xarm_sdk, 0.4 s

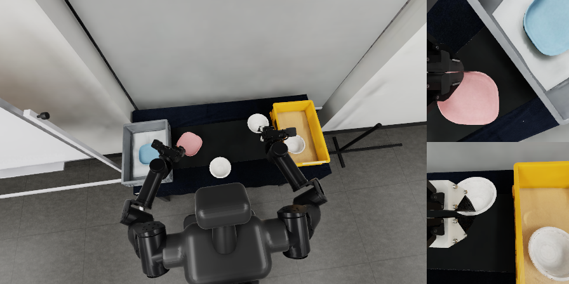R 580 -319 123, 44 0 -90, -90 1 -44, 9. L 494 173 131, 27 -21 -94, 75 -56 34, 2. Camera 45 17 1477, 35 -2 -94, -11 -99 -2
right.set_servo_cartesian([579.7, -319.3, 123.2, -153.9, 0.3, -90.7])
right.set_gripper_position(91)
left.set_servo_cartesian([494.0, 172.5, 131.1, 159.9, 0.4, 53.0])
left.set_gripper_position(21)

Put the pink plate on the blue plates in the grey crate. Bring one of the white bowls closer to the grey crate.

right.set_servo_cartesian([565.6, -271.1, 122.0, -154.1, -0.3, -86.5])
right.set_gripper_position(48)
left.set_servo_cartesian([492.6, 196.4, 150.9, 159.8, 0.0, 57.8])
left.set_gripper_position(0)
